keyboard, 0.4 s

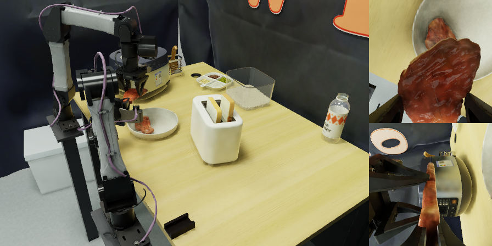R -216 546 1003, 35 -1 94, -1 100 1, 8. L -200 530 1059, -1 100 0, 90 1 -43, 58. Camera 697, 0 54 84, 100 0 0

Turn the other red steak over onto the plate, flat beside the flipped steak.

R> f2 x6 L> a2 j1 z26
